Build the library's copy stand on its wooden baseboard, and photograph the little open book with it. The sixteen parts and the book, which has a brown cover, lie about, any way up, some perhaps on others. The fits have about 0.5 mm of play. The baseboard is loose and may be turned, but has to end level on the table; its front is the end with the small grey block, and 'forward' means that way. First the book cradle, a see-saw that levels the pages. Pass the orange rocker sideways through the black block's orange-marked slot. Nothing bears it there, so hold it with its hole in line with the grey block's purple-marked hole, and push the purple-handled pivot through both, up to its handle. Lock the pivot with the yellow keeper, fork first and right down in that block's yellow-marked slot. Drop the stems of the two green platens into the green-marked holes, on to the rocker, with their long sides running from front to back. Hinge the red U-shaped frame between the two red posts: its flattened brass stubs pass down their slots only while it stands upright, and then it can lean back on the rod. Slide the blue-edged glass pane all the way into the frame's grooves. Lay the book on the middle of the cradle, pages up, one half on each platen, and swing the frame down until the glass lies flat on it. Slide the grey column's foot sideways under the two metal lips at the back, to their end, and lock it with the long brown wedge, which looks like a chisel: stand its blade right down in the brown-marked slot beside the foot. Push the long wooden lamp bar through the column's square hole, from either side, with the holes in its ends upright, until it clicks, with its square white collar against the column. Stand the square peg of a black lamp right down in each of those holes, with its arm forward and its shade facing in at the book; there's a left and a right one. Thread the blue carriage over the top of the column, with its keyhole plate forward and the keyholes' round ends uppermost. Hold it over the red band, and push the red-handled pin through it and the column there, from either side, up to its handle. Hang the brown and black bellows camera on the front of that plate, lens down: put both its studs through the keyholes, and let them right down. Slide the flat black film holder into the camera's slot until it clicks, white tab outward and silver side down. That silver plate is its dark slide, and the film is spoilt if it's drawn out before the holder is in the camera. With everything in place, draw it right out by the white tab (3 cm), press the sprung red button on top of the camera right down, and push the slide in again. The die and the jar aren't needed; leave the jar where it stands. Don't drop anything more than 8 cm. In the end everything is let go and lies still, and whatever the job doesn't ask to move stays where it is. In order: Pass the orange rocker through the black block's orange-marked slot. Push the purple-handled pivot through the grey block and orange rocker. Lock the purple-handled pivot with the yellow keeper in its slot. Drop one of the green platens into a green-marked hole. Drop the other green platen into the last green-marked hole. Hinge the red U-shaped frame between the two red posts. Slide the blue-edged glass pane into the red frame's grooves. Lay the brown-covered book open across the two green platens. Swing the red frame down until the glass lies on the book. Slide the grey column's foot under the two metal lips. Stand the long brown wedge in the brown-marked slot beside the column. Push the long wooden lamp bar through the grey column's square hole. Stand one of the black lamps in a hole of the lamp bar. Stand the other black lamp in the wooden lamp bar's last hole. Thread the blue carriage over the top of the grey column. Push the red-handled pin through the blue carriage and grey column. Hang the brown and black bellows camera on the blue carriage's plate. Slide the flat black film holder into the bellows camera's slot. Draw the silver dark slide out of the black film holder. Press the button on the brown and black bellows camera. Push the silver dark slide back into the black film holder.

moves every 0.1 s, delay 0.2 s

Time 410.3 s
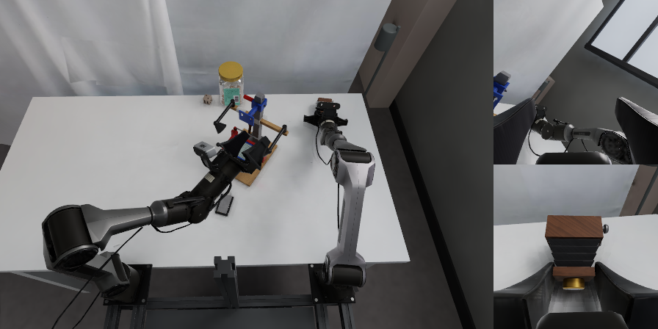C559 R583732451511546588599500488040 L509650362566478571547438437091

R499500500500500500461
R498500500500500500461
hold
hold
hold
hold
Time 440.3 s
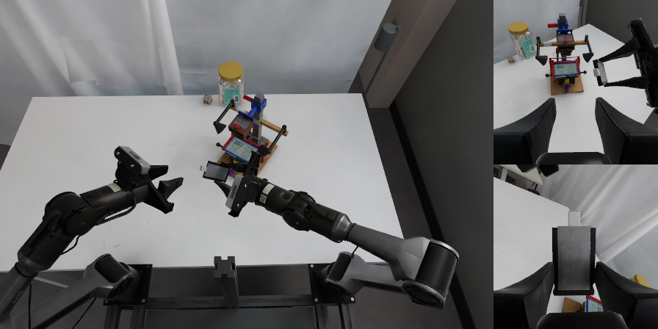C559 R485664344422528556534444575043 L462652336561554558573491432045

R509479498518501500490 L536493504487510497500
R506483499511501502490 L529498507491507498500
R503486499506501503490 L523503507494505499500
R502488499503501503490 L516505506497503500500
R501489499502500503490 L513506506
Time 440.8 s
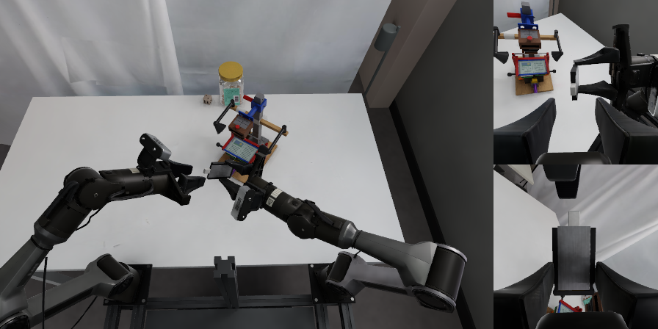C559 R488660343422517560531426560043 L476650335571559539563473427045

R501489499501501504490 L512505506
R501489499500501504490 L512505506
R501491499501500503490 L509506505
R501493500 L508507504
R500495500 L508509505
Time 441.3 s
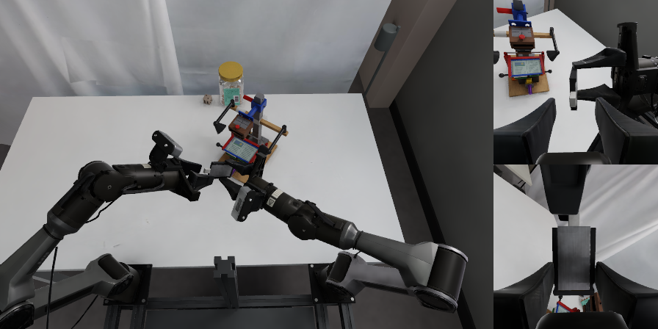C559 R488659343422515561532426559043 L480652337571560537561471427045

R499496500 L509511505
R500497501 L508511506
R500497500 L506509505
R500498500 L504507504
L503506502
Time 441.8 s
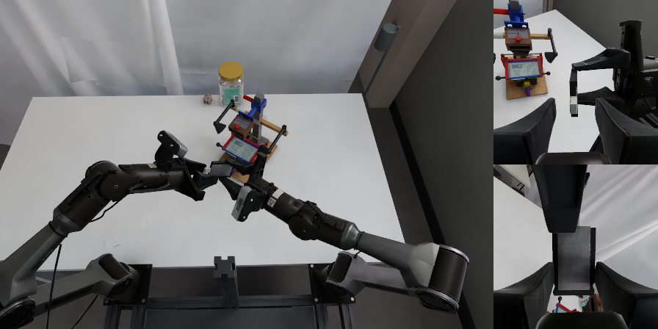C559 R488657342422514561533426559043 L482654338572559536561471426045

L503506502
L503506502
L502505502
L501503502
hold
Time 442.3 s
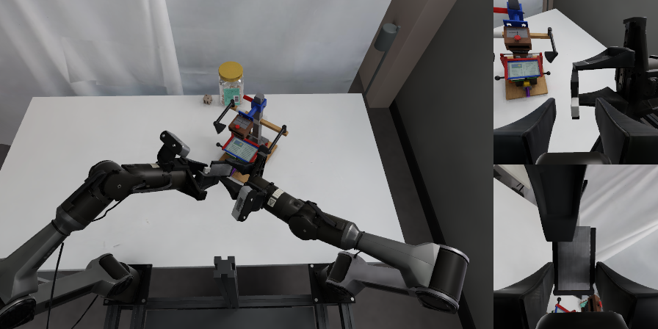C559 R488657342422513561533426559043 L483655338572560536561471426045

hold
hold
hold
L500500500500500500460
L500500500500500500460
L500500500500500500472
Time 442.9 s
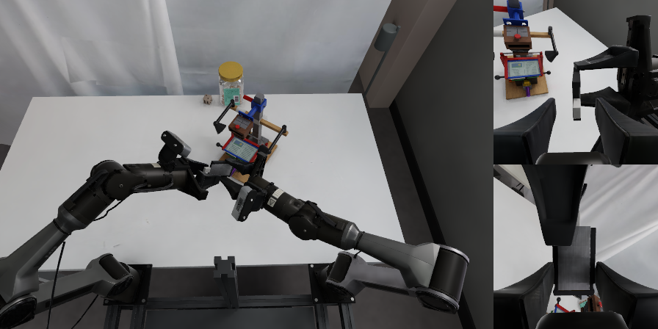C559 R488657342422513561533426558043 L483655339571560536561471426037

L500500500500500500492
L499500500500500501494
L499500500500500501494
L500500500500500500494
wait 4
R500501500500500500517
R500501500500500500517
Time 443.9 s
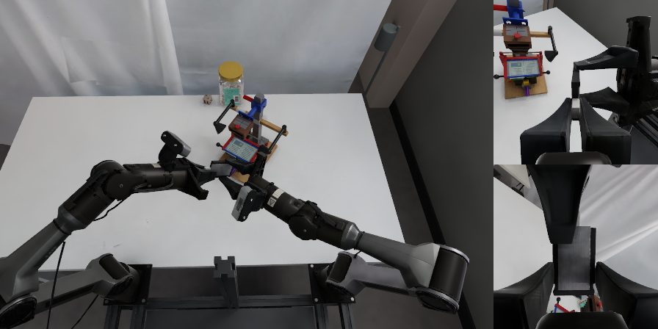C559 R488657343422513561532426558043 L483655339571560536562471427007

R500501500500500500514
hold
hold
hold
hold
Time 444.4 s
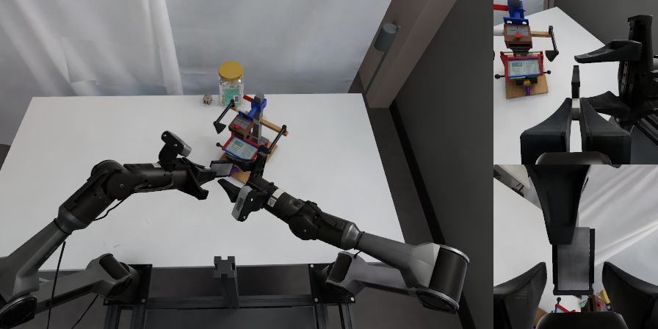C559 R488657343422513561533426559059 L483656339571560536562471427007

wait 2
R505499496
R511498491
R517499486
R521504483
R520509485493500500500 L498504510504499501494
R518512489488500503500 L496509519508498503494
R514513494483500505500 L493515531513497505494
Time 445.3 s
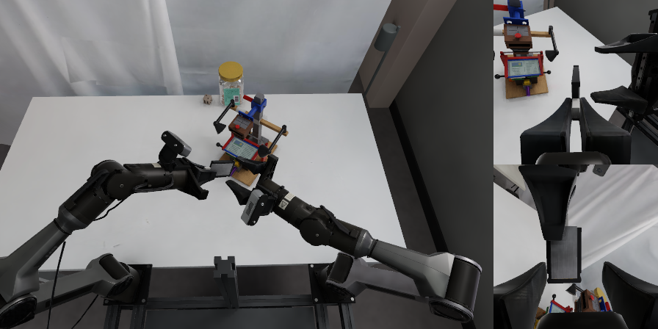C559 R494653339422510562536425556059 L483656339571560536562471427007

R512514498481501506500 L490519539517496507494
R508513499484501505500 L491516533515497507494
R509514500483502505500 L489516533517497508494
R511516501481503506500 L487517535518497509494
R508514500485502504500 L489513528515498507494
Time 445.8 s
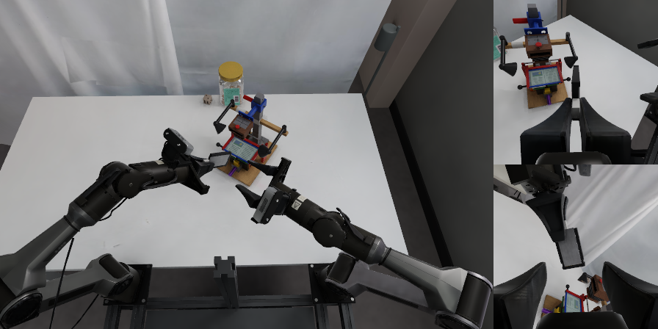C559 R500655339423515562543440567059 L481662349566558548565488425007

R510514501484503505500 L487514528515498509494
R513514502481505506500 L484515530517498511494
R518517503478508506500 L481518532520498513494
R519520503477509506500 L480519532521499514494
R521521503479511505500 L479517529521500515494
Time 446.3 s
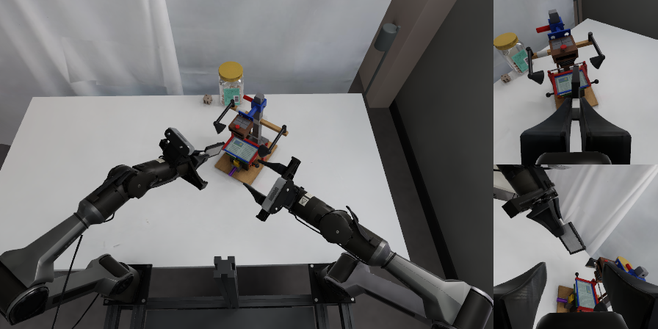C559 R506658341427521565554460574059 L476668360558554561567512426007

R522521504480512504500 L479516527520500515494
R524522505481514504500 L480515524519500515494
R525524505481515504500 L480514522519500515494
R527523505482516504500 L480513518519501515494
R528522505483517504500 L480512515519502516494
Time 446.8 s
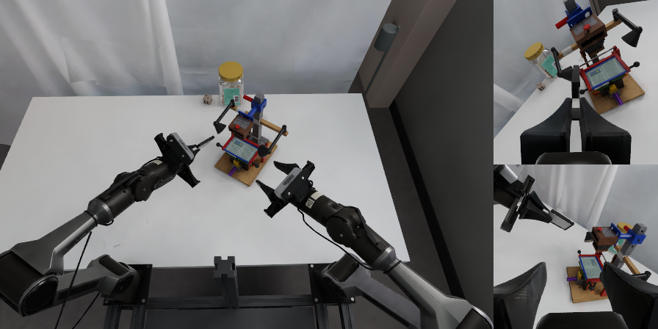C559 R516664344436532569569486571059 L468676371547547574560545433007

R520516502488512502500 L483510512519503516494
R511512500493506500500 L485510510518503516494
R505509499497502498500 L486508508518504516494
R502507499 L487508506518504517494
R501507499 L490506504518504516494
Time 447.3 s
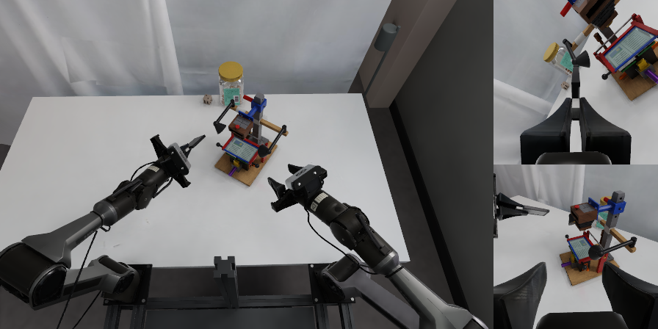C559 R524669347446540574581501559059 L460682375540538583544572446007

R501507498 L492505502518505516494
R501506498 L495503500519505516494
R500505499 L498502499519506515494
R500502499 L504500497519507515494
L508498495519507514494
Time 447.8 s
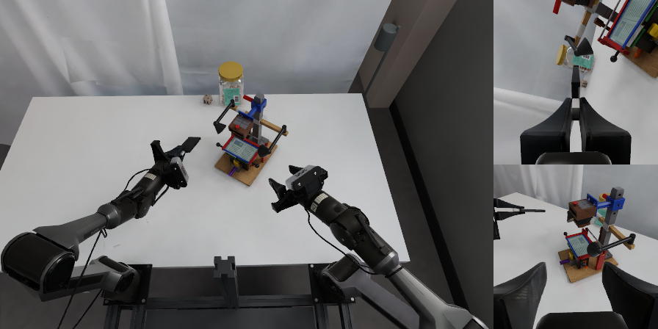C559 R525670346447541574582501558059 L457685376538527589522590463007

L517493495520508513494
L525490496521508511494
L534487498517508506494
L539486499514507501494
L539486500511506499494
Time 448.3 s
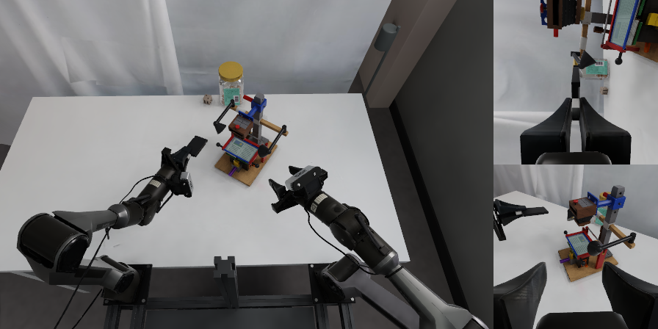C559 R524670346447542574581500558059 L463685374545511589501599487007

L528487501508504498494
L523488500506502498494
L521490500505502497494
L521490499505502497494
L518491499505502497494
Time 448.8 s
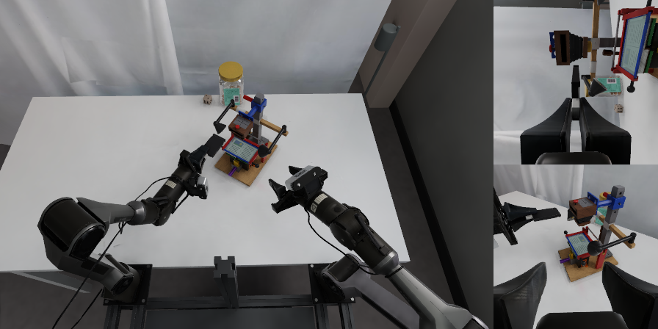C559 R524670346447542574581500558059 L476682373551503586499600498007

L515491499505501498494
L513492500504501498494
L511492500503501498494
L510492500503501497494
L511492499503501497494
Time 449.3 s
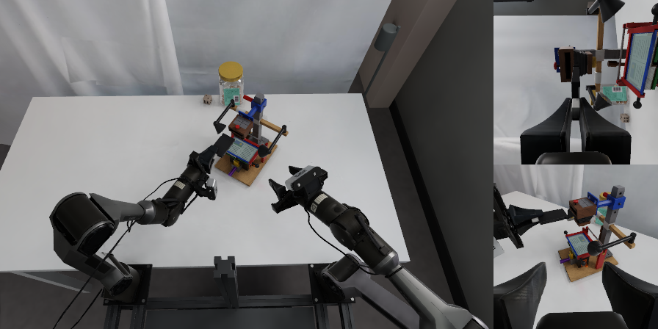C559 R524670346447542574581500558059 L482681373553499585499600502007

L510492500503501498494
L507493500503501498494
L504494501502501498494
L503494501
L503494500
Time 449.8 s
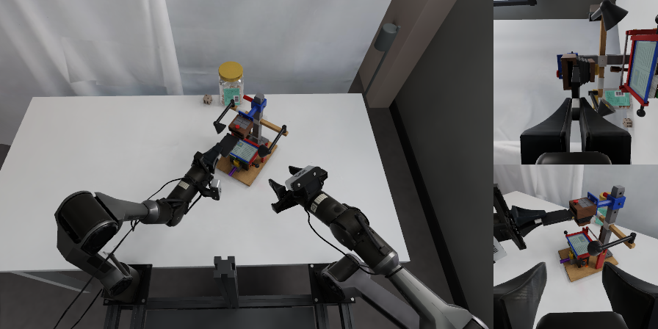C559 R524670346447542574581500558059 L485681372554497584500600504007

L503494500
L503494500
L502495500
L502497500
L501498500
hold
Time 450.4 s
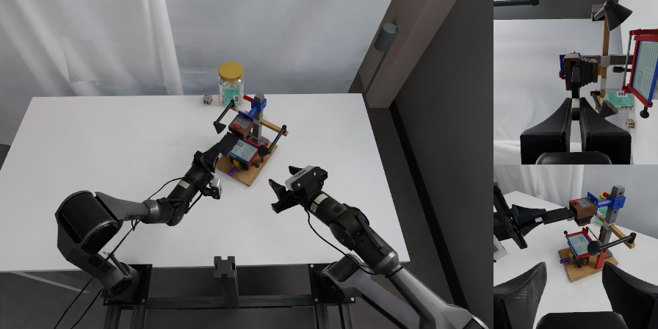C559 R524670346447542574581500558059 L486679373554495584501600505007

hold
hold
L503500500
L505500501499499500494
L505501503
L502502506
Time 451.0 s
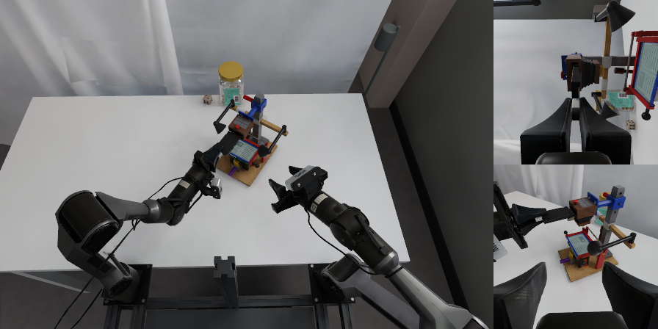C559 R524670346447542574581500558059 L486679373555495584502600505007

L500503507
L500503506
L499503505
L498504504
L498505503
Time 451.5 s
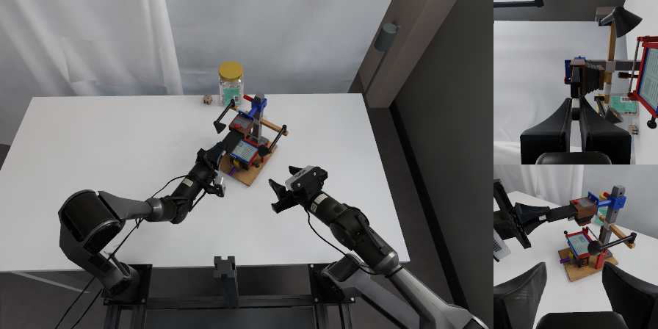C559 R524670346447542574581500558059 L489677373555493583504600506007

L498505503
L498505503
L498505502
L498504502
L498502501
L498501501
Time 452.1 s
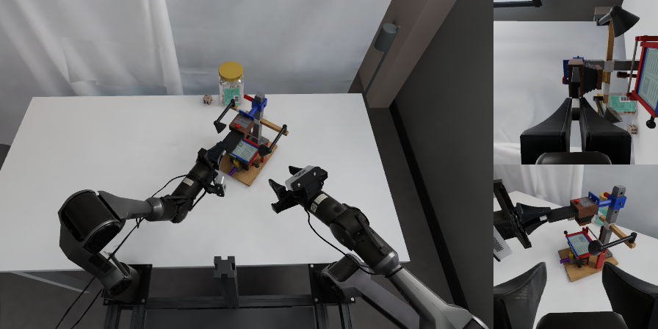C559 R524670346447542574581500558059 L489678374555495583502600505007

hold
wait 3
L499500498
L500500496
L499499496
L497498496499499500494
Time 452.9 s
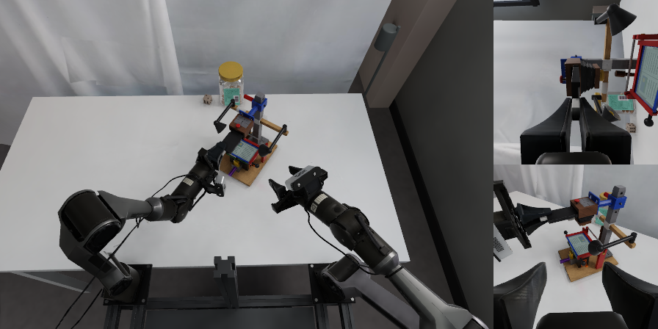C559 R524670346447542574581500558059 L488679374554496584502600504007

L498499498
L500500501
L502498501
L503497502
L504497501
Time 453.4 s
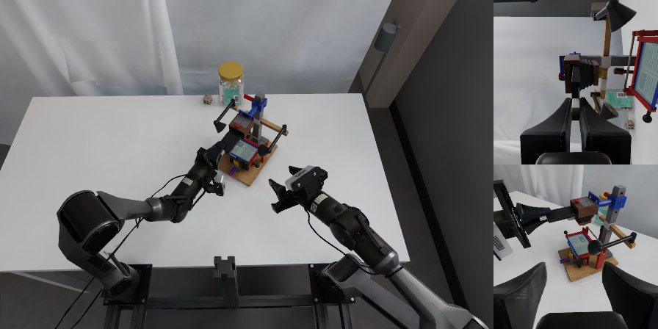C559 R524670346447542574581500558059 L487679375553497585501600503007

L503497500
L503498500
L503498500
L503498500
L503498500
L503498500
L502498500
L501498499
L500498497
L499497496
L499496496
L501497498501501500494
L502498500
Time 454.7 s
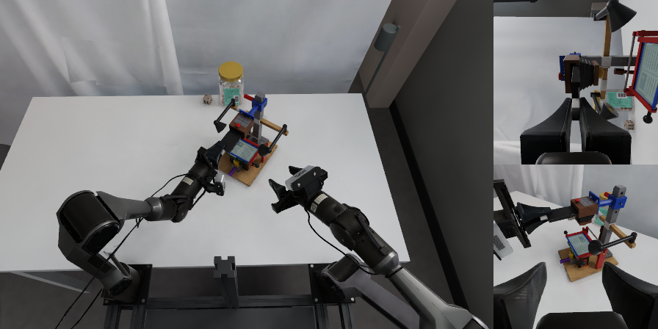C559 R524670346447542574581500558059 L488679375553497585501600503007

L502497501
L503496502
L503497502
L502497502
L502497502
L502497502
L502497501
L502497501
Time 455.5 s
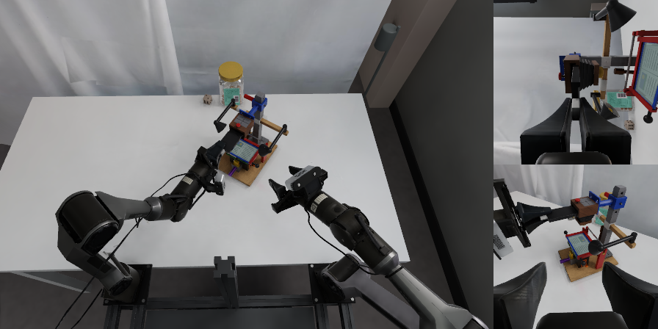C559 R524670346447542574581500558059 L488679375553497585501600503007

L503497501
L503497501
L502496498
L501496495
L501496495
L500495495
L499494495
L500496498
L501497501
L501497502
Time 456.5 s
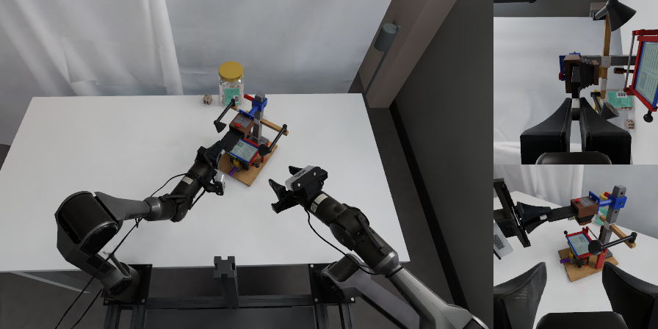C559 R524670346447542574581500558059 L488679375553498585500600503007

L503497502
L503497502
L503497501
L503497501
L503497501
L503497501
L503497501
L503497501
L503497501
L502497499
L501497496
L500496495
L500495494
L500496497501500499494
L501498501
L501498501
L502497501
L503496501
L503496501
L503496501
L503496501
L503496501
L503496501
L503496501
L503496501
L503496501
L502496498
L500496495
L500496496
L499495496
L498494495501500498494
L499496498
L500497501
L501497500
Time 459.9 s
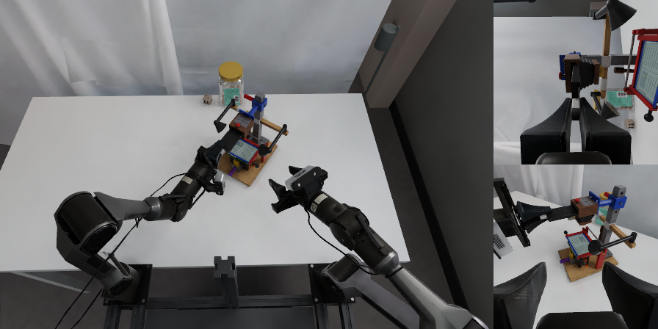C559 R524670346447542574581500558059 L487678375553498585500600502007

L502497500
L503497501501500499494
L503497501
L503497501
L503497501
L503497501
L503498501
L503497501
L503497501
L503497501
L502497498
L501497496
L500496495
L500495495
L500497498
L501498501
L501498500
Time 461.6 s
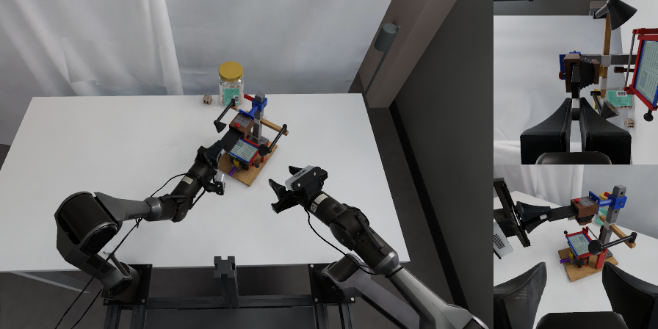C559 R524670346447542574581500558059 L487678375552498585500600502007

L503497500
L504496501
L503497501
L503497501
L503497501
L503497501
L503497501
L503497501
L502497501
L502497501
L501498498
L500498496
L500497495
L500497494
L500498497
L500499500501499499494
L500499500
L501498501
L502498502
L502498502
L502498502
L501498501
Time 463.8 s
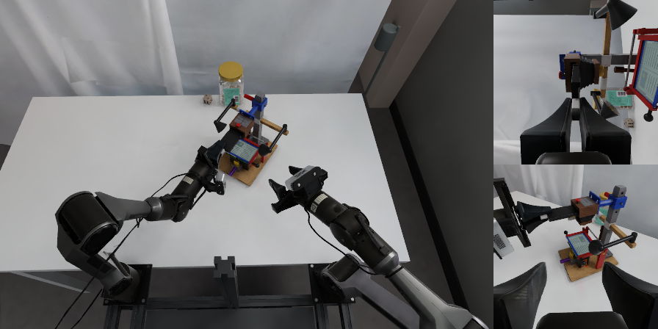C559 R524670346447542574581500558059 L488678375552498585500600502007

L502498501
L502498500
L502498500
L501498501
L501498501
L501498498
L502498495
L501497495
L500497494
L501498497
L501499501
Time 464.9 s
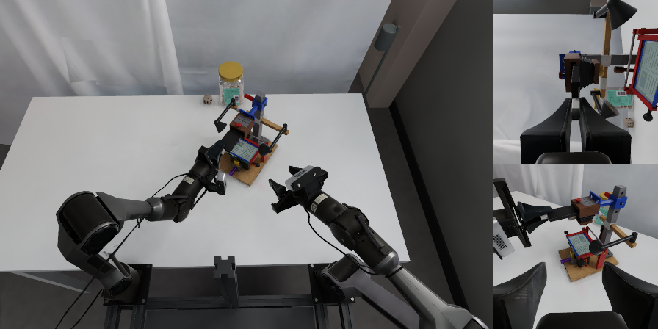C559 R524670346447542574581500558059 L488678375551498586500600502007

hold
L502498501
L502498502
L502498502
L502498501
L502498501
L502498501
L502498501
L502498501
L502498501
L502498501
L500498498
L498497495
L499498495
L498498493
L496497490
L495497490
L498497495
L501496499
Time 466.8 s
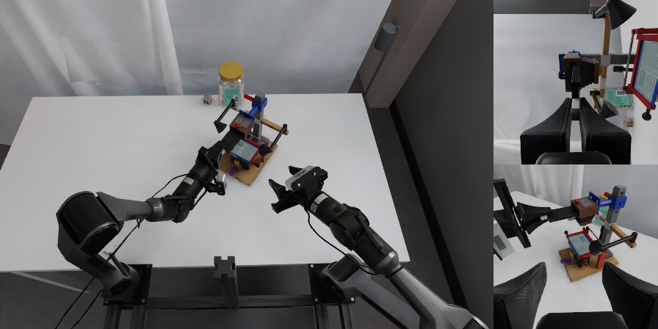C559 R524670346447542574581500558059 L487679375551498586500600502007

L501495498
L501496498
L501496498
L501496498
L501497497
L501497497
L501497498
L500497498
L500498498
L500499498
hold
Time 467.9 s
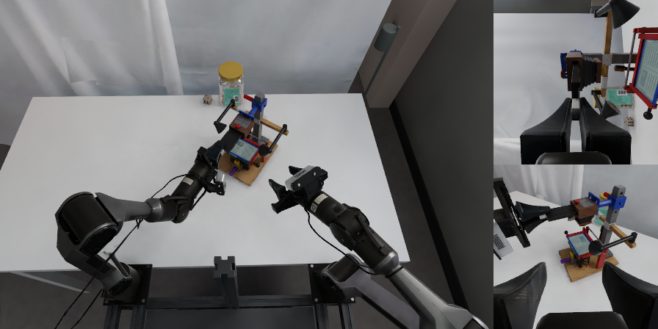C559 R524670346447542574581500558059 L487678375551497586501600503007

hold
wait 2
L500501496
L499502493
L498502492501500499494
L496502492
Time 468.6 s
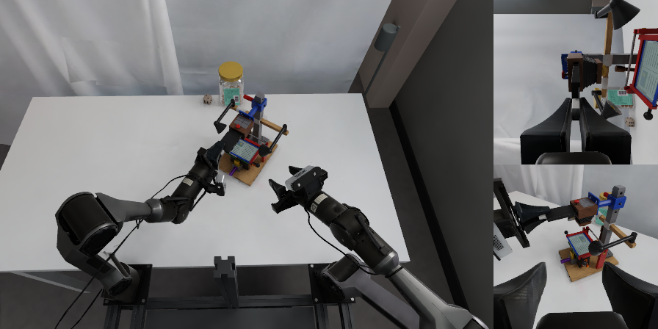C559 R524670346447542574581500558059 L487678374551497586501600503007

L496500495
L498501501
L501500506
L502500507
L501500507
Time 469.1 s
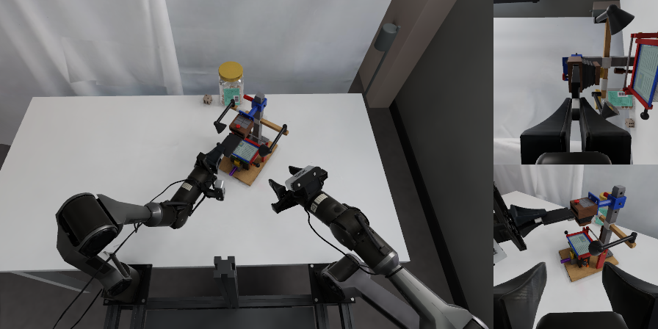C559 R524670346447542574581500558059 L487679371552495585501600505007

L501501506
L500502505
L501502505
L501502505
L500502504
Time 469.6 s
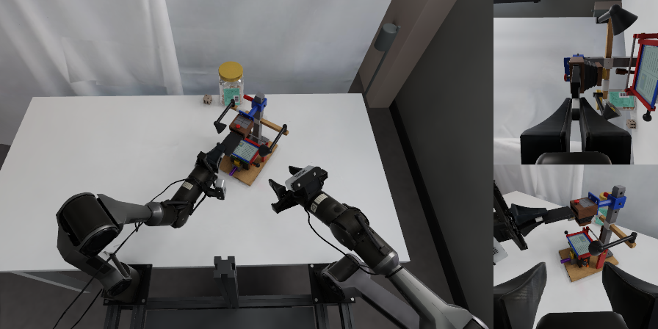C559 R524670346447542574581500558059 L488678372552495585502600505007

L499502503
L499503502
L500502500
hold
hold
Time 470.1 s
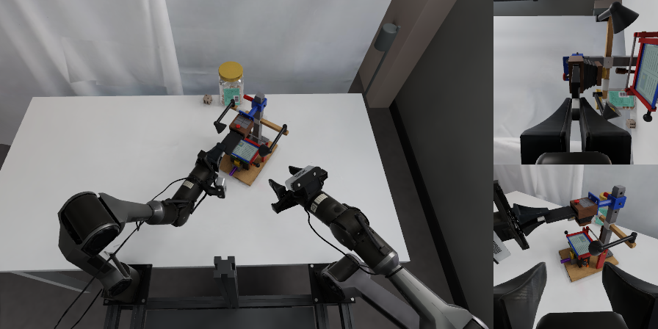C559 R524670346447542574581500558059 L488678373552495586502600505007

hold
hold
L499500502
L498500504
L499500503
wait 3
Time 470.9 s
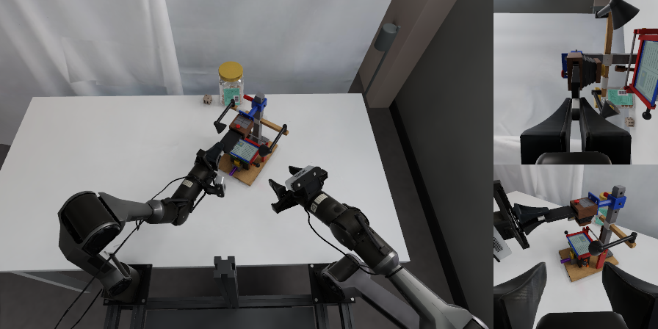C559 R524670346447542574581500558059 L487679374551496586502600504007

L502499500
L502499501
L503499502
L503500504
L503500505
L503500505
